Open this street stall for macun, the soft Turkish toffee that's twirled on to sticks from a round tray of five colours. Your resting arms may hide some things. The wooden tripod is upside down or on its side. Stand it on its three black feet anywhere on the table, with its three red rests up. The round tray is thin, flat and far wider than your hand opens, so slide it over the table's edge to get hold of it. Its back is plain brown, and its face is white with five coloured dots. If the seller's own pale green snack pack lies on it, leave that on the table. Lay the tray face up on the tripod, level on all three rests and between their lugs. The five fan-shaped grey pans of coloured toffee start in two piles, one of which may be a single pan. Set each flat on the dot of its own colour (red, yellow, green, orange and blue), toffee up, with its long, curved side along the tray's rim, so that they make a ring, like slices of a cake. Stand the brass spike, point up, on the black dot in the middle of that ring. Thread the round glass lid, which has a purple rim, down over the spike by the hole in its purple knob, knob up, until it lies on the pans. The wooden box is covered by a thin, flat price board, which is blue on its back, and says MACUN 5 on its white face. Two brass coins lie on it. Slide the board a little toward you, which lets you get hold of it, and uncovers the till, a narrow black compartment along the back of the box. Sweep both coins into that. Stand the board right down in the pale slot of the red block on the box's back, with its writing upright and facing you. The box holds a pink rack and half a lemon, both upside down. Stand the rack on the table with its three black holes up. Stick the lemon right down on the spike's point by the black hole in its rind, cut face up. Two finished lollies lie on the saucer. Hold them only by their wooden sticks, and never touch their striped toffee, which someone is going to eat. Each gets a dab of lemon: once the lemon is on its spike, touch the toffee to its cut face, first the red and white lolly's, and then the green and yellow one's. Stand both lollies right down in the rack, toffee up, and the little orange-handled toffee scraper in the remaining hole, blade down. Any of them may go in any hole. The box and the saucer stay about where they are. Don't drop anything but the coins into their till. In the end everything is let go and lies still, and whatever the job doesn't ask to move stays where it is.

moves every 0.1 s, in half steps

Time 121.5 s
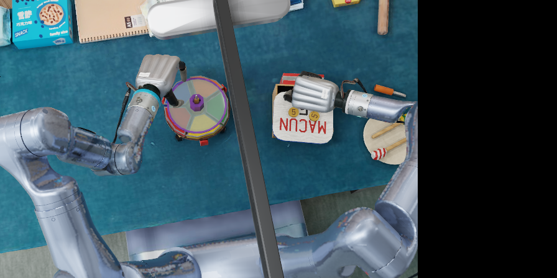C574 R560783363501593536400499506052e602694308 L482750353549587496513498599048e437654296

R505516495
R505516495
R505514493
R505512493
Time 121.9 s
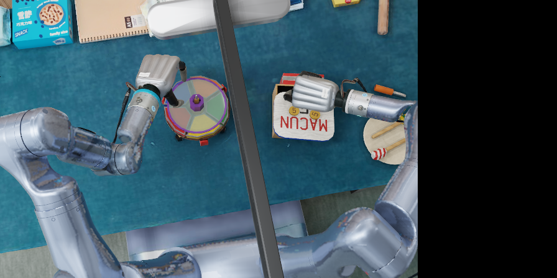C574 R560783364501594535400499506052e602694309 L482750353549587496513498599048e437654296

R505512493
R505512493
R505512493
R505512493
R505512493
R505512493
R505512493
R505512493
R505512493
R505512493
R505510493
R505506493
R505502493
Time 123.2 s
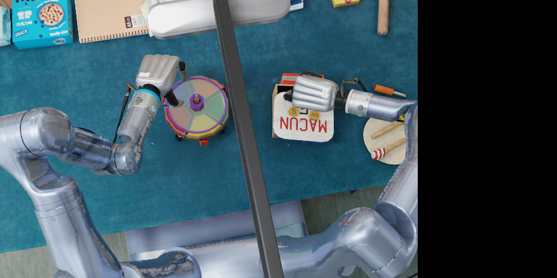C574 R560783364501594535400499506052e602694309 L482750353549587496513498599049e437654296

R505502493
R505500495
R503498496
R501486504498500500520
